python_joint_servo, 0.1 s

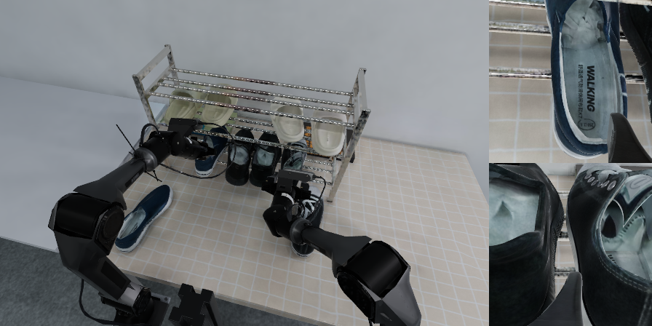R joints 50 116 -72 84 -48 -60, 440 -20 142, 93 -4 -36, -2 -100 6, 77. L joints -3 91 -71 -9 34 1, 439 270 186, 63 -9 -77, 0 -99 12, 26. Camera -96 -20 789, 65 18 -74, 27 -96 0
right.servo_j([0.871, 2.032, -1.262, 1.464, -0.843, -1.039])
right.gripper.move(0.077)
left.servo_j([-0.050, 1.586, -1.243, -0.152, 0.589, 0.017])
left.gripper.move(0.026)

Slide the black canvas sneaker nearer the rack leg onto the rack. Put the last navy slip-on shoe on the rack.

right.servo_j([0.926, 1.970, -1.180, 1.498, -0.881, -1.024])
left.servo_j([0.018, 1.462, -1.107, -0.207, 0.604, 0.124])
left.gripper.move(0.029)
